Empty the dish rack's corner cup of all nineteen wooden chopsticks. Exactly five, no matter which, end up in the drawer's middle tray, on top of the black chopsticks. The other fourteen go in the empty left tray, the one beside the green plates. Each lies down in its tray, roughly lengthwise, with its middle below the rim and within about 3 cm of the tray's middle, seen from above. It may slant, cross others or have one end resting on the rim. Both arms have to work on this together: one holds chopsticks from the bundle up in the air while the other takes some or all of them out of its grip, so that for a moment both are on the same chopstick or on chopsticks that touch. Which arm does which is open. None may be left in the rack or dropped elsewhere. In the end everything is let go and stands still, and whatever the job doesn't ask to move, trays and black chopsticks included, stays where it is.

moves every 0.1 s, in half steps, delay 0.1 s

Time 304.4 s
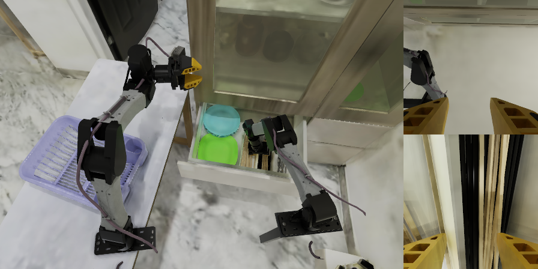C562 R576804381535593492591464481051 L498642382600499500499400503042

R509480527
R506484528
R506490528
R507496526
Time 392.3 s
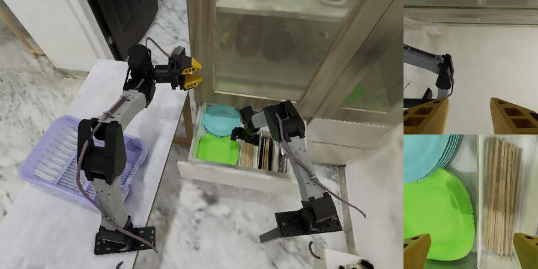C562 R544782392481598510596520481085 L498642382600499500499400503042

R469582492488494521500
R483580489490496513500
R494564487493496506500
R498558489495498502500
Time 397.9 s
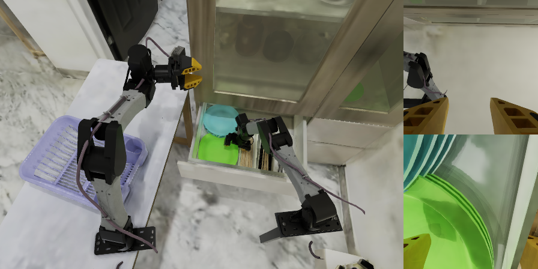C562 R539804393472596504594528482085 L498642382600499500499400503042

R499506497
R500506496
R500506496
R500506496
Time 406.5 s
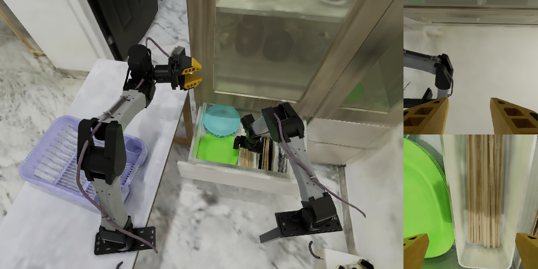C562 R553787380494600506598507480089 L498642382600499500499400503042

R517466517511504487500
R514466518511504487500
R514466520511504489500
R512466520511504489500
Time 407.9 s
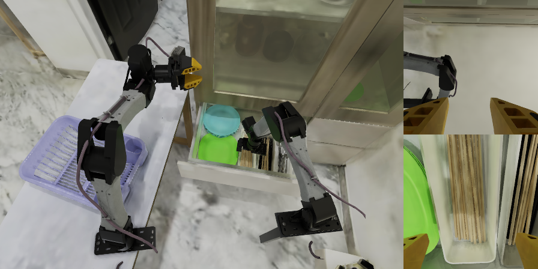C562 R557784378502600509598499479089 L498642382600499500499400503042

R498480521507502498500
R499482519
R499482519
R499482519
R499482519
R500482517
R499484514
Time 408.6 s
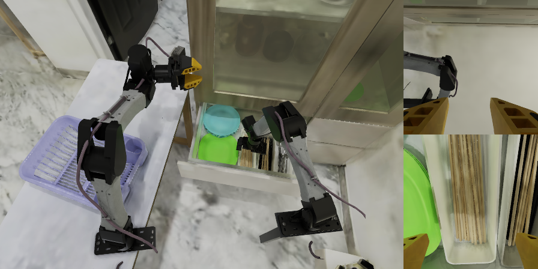C562 R557783379503599510598499479089 L498642382600499500499400503042

R498490510
R500496504
R501496503
hold
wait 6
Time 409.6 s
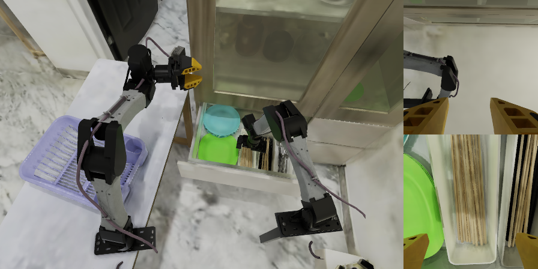C562 R557782380503599512598499478089 L498642382600499500499400503042

hold
hold
hold
hold
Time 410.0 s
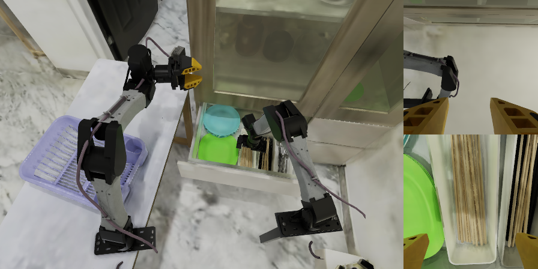C562 R557782380503599512598499478089 L498642382600499500499400503042

hold
hold
hold
hold
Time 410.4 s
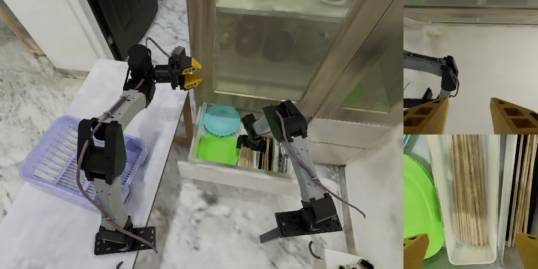C562 R557782380503599512598499478089 L498642382600499500499400503042

hold
hold
hold
hold
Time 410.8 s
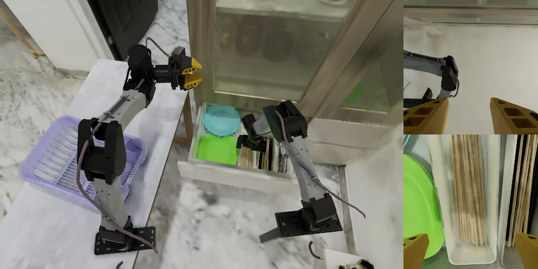C562 R557782380503599512598499478089 L498642382600499500499400503042

done
